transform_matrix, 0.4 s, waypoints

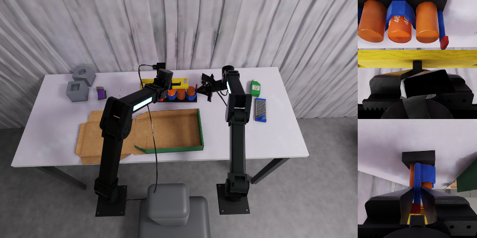R 561 -147 72, 17 83 -53, -98 19 -2, 11. L 562 40 156, 80 1 -60, -1 100 1, 14. Camera -159 -43 1004, 50 1 -87, -1 -100 -2
right matrix: -0.084 -0.982 0.168 0.561 -0.527 0.187 0.829 -0.147 -0.846 -0.018 -0.533 0.072; gripper: 0.011
left matrix: -0.599 -0.006 0.801 0.562 0.002 1.000 0.009 0.040 -0.801 0.006 -0.599 0.156; gripper: 0.014

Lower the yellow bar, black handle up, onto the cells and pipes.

right matrix: -0.104 -0.983 0.152 0.558 -0.537 0.185 0.823 -0.146 -0.837 0.004 -0.547 0.062; gripper: 0.000
left matrix: -0.583 0.034 0.812 0.563 0.018 0.999 -0.028 0.004 -0.812 -0.002 -0.583 0.159; gripper: 0.000
